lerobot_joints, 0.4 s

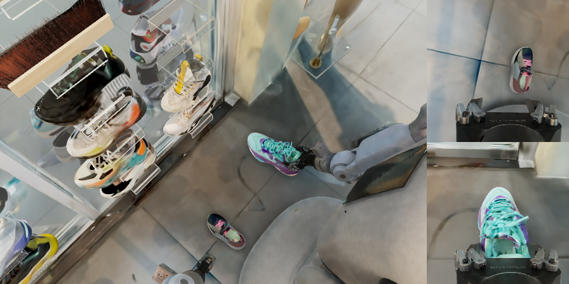R joints -59 53 -38 59 64 16 24, 292 -313 125, 61 -4 -79, -1 -100 5, 78. L joints 28 -29 60 -93 -119 21 -20, 243 233 268, 1 -34 -94, 20 -92 33, 75. Camera 190 265 1355, 28 -31 -91, -75 -67 0
{"right_j1.pos": -58.8, "right_j2.pos": 53.3, "right_j3.pos": -37.7, "right_j4.pos": 59.3, "right_j5.pos": 63.8, "right_j6.pos": 16.5, "right_j7.pos": 23.8, "right_grip.pos": 75, "left_j1.pos": 27.6, "left_j2.pos": -28.7, "left_j3.pos": 60.0, "left_j4.pos": -92.7, "left_j5.pos": -119.1, "left_j6.pos": 21.1, "left_j7.pos": -20.2, "left_grip.pos": 73}

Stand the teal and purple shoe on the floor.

{"right_j1.pos": -59.3, "right_j2.pos": 55.8, "right_j3.pos": -38.0, "right_j4.pos": 54.7, "right_j5.pos": 63.6, "right_j6.pos": 18.5, "right_j7.pos": 22.0, "right_grip.pos": 37, "left_j1.pos": 27.6, "left_j2.pos": -28.7, "left_j3.pos": 60.0, "left_j4.pos": -92.7, "left_j5.pos": -119.1, "left_j6.pos": 21.1, "left_j7.pos": -20.2, "left_grip.pos": 73}
